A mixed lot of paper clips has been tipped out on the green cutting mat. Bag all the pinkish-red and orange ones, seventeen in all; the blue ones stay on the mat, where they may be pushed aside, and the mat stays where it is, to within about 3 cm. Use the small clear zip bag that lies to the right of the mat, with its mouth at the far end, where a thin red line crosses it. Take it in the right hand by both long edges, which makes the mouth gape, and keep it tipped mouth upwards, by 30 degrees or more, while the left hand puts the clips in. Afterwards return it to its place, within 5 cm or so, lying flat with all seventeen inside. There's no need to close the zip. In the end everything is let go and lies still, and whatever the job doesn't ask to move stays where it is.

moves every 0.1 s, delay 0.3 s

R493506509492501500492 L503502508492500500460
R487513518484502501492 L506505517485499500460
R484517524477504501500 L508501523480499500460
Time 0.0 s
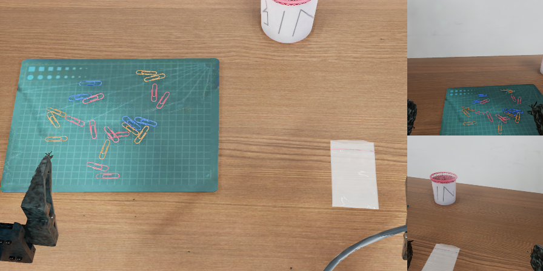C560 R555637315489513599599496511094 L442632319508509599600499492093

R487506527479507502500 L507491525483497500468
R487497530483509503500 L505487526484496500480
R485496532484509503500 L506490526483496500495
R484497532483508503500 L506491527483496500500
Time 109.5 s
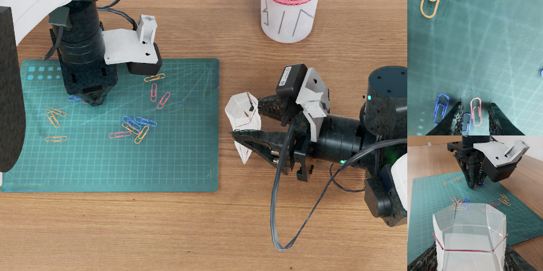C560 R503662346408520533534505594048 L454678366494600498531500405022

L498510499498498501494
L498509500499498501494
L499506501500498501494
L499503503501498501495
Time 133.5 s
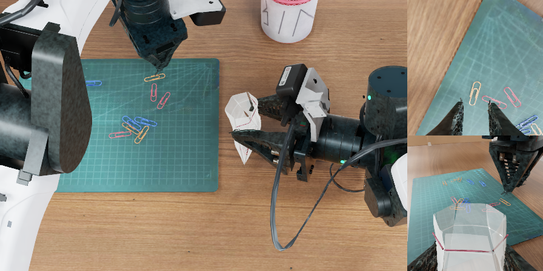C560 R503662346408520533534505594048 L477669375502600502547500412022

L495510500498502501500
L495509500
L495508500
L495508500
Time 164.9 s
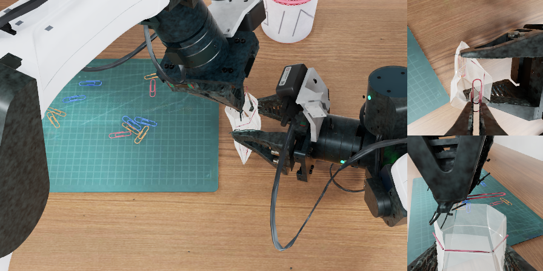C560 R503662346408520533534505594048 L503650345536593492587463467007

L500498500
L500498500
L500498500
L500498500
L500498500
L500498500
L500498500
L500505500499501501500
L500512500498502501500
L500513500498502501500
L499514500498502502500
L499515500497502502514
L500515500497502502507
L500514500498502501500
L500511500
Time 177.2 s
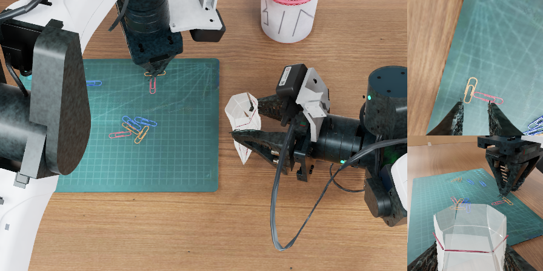C560 R503662346408520533534505594048 L475672374496600503537504407022

L496495495500471496500
L496495495500471496500
L495495496500471496500
L495496496500471495500
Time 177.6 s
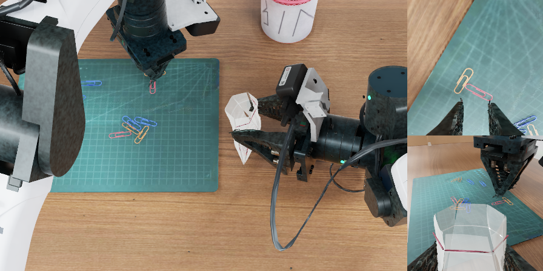C560 R503662346408520533534505594048 L475671372496600502559504419022

L495498498500470495500
L496499499500470496500
L497501501500470496500
L497502501500471496500
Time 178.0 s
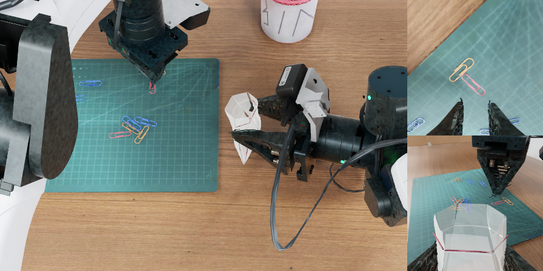C560 R503662346408520533534505594048 L474671371497600501577503437022

L498502502499471496500
L497502502499471496500
L497503503500470496500
L497505503500470496500
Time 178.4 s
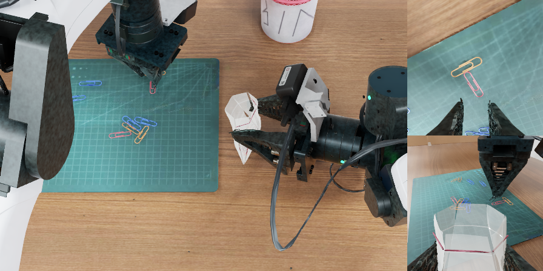C560 R503662346408520533534505594048 L474671371499600500591501459022

L497506502499470496500
L497505501498471496500
L496503502499478496500
L496503501499485497500
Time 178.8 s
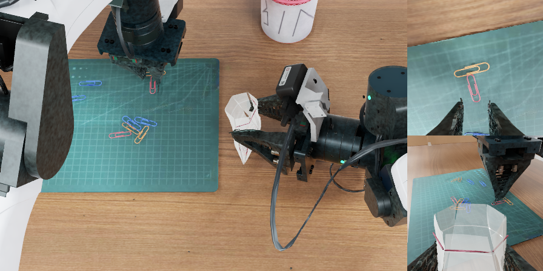C560 R503662346408520533534505594048 L474673372501600501599500484022

L496503501499491498500
L496502501499495499500
L496502501499496499500
L496502501500497499500
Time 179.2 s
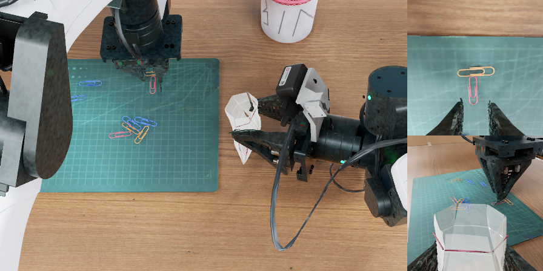C560 R503662346408520533534505594048 L474673373502600501600498502022

L496502501500497499500
L496502501499497499500
L496501501499497499500
L496501501
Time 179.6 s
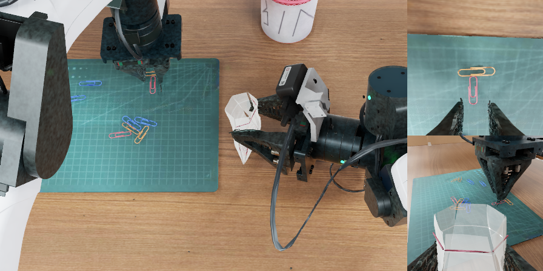C560 R503662346408520533534505594048 L474673373502600500600498504022

L496501501
L496501501
L496501501
L496501501
L497501501
L498501501
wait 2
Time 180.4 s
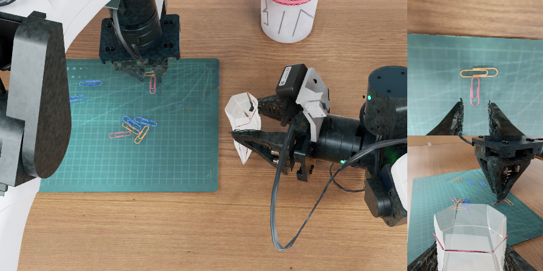C560 R503662346408520533534505594048 L474673373503600500600497505022

hold
L502505498499504499500
L503509496497508499500
L502513495496508499500
L501517495496506500500
L500521496496505500500
L499525494495503501500
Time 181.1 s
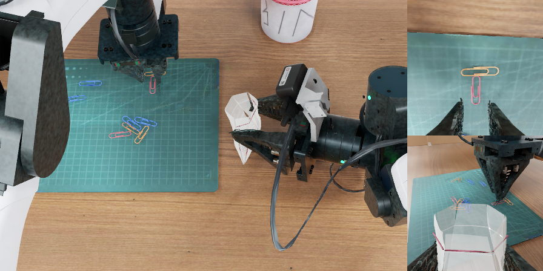C560 R503662346408520533534505594048 L474673372504600499600496504022

L499529493494503501500
L498532492493502502500
L498534491492502502500
L498533491492502502500
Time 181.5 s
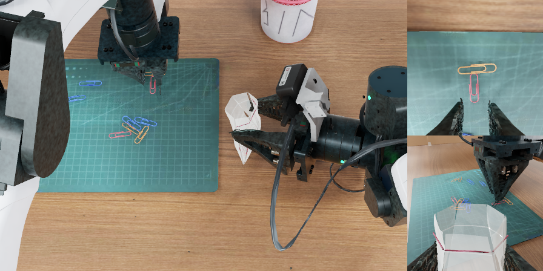C560 R503662346408520533534505594048 L474674372505600498600495502022

L498526493494502501495
L499521495496502501495
L499520495496502501494
L498519495496502502494
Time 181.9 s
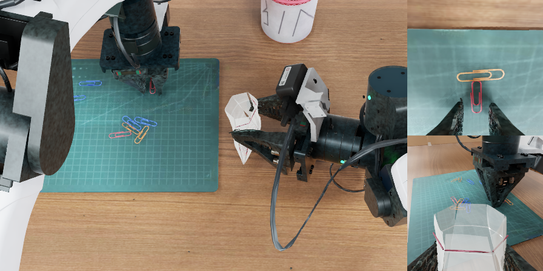C560 R503662346408520533534505594048 L474678371504600495600496502021

L498517496497502502494
L497514497498502502495
L498493502503502501495
L499472507508502500495
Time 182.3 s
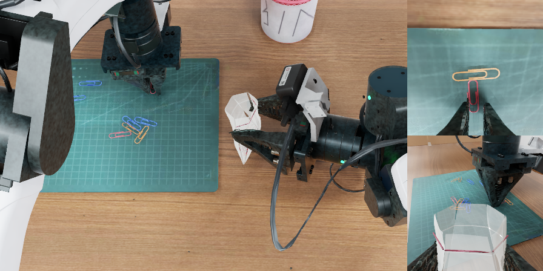C560 R503662346408520533534505594048 L474678371505600494600495502012

L498465508509502500495
L498461509510502500495
L498473506507502501495
L497487503504502502507
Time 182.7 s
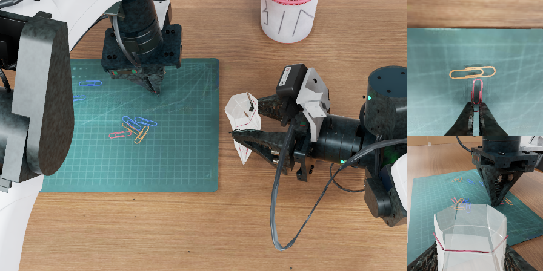C560 R503662346408520533534505594048 L475675371507600496600493501007

L497495502502502502500
L497496502502502502500
L497496502502502502500
L497496502502502502500
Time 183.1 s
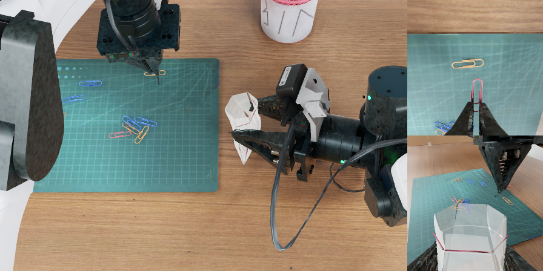C560 R503662346408520533534505594048 L475668373509600502600491501007

L497496502502502502500
L497496502502502502500
L498496502
L498496502
L499496501
L500496501
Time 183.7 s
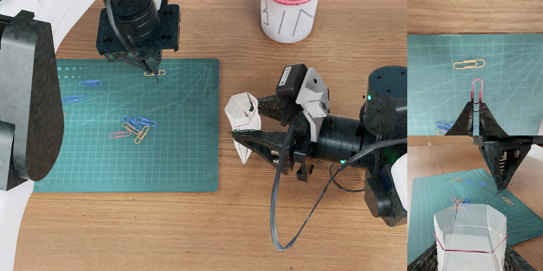C560 R503662346408520533534505594048 L475668373508600502600492500007

L500496501
L500496501
L500496501
L500496501
L500496501
L500496501
L500497501
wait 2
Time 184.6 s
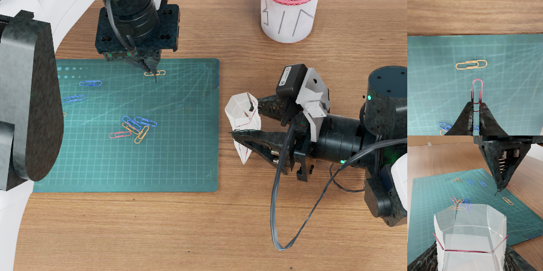C560 R503662346408520533534505594048 L475668373507600503600493499007

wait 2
L513485489501505495500
L525470478501510491500
L536457469502515487500
L545453465501518484500
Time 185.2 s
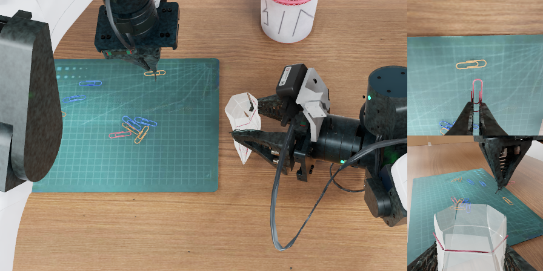C560 R503662346408520533534505594048 L475667373507600504600493499007

L552460459499520483500
L553469457497520482500
L549484458496518484500
L543494462496516485500
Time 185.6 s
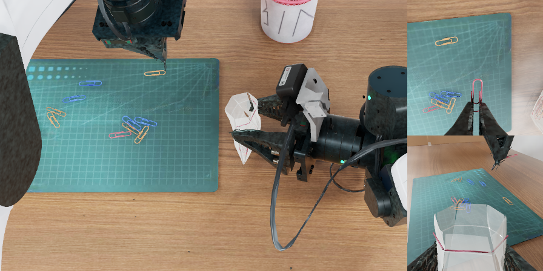C560 R503662346408520533534505594048 L481651366518598508598483487007

L537501468496514487500
L528504475496510490500
L523509480495507494500
L520512482494505497500
